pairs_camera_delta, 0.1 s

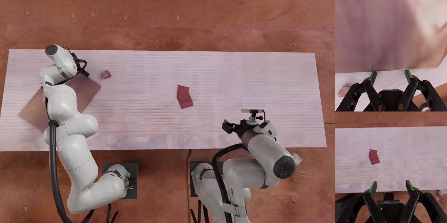R 329 48 767, -3 -34 94, 100 -2 3, 91. L -631 -294 1152, -5 10 99, -83 -55 1, 91. Camera 1132, 5 -13 -99

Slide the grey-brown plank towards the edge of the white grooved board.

L: position x=+1 y=+64 z=-10 rotation rx=-1.8 ry=+0.9 rz=+3.5
